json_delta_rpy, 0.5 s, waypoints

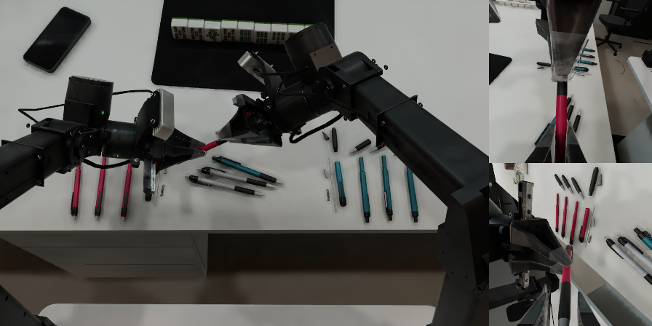R 324 21 155, -14 81 -58, 10 -57 -82, 26. L 315 77 122, 3 -94 -33, -99 -8 14, 10. Camera 0 1 850, 37 0 -93, 0 -100 0

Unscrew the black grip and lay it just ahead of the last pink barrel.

{"right": {"position": {"x": -0.2, "y": -1.0, "z": 0.3}, "rotation": {"roll": 1.7, "pitch": -8.1, "yaw": 5.9}, "grip": 0.00}, "left": {"position": {"x": 0.1, "y": 0.1, "z": 0.4}, "grip": 0.00}}
